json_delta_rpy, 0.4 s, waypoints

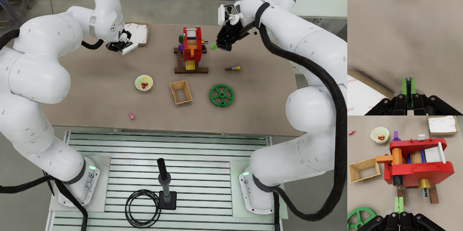R 492 -170 180, -7 64 -77, 100 3 -7, 0. L 546 249 57, 1 -1 -100, -69 72 -1, 9. Camera -204 -17 1076, 38 0 -92, 4 -100 1

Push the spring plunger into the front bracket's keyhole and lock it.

{"right": {"position": {"x": -0.1, "y": 0.0, "z": 0.1}, "rotation": {"roll": 0.0, "pitch": 0.0, "yaw": -0.1}}, "left": {"position": {"x": -1.1, "y": 1.0, "z": 1.8}, "rotation": {"roll": 0.3, "pitch": 0.0, "yaw": 0.1}, "grip": 0.00}}
